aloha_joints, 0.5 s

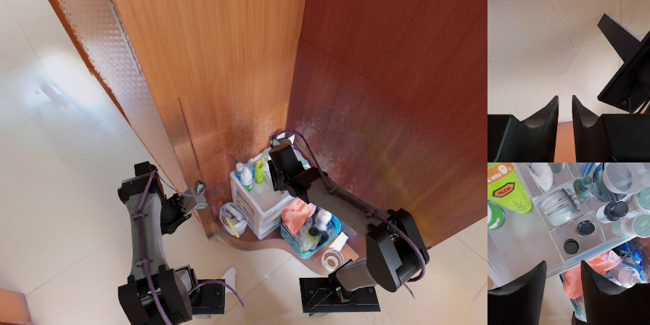R joints 32 83 57 -24 17 13, 330 -73 364, 69 8 -72, 20 -98 8, 35. L joints 18 66 59 -82 15 80, 158 271 382, 10 -23 -97, -89 -46 2, 13. Camera -146 43 1160, 57 1 -82, -1 -100 -2
[0.309, 1.153, 1.035, -1.428, 0.256, 1.403, 0.15, 0.561, 1.443, 0.994, -0.412, 0.303, 0.220, 0.41]

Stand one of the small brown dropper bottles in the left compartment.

[0.309, 1.153, 1.035, -1.428, 0.256, 1.403, 0.14, 0.480, 1.477, 0.955, -0.313, 0.237, 0.266, 0.41]
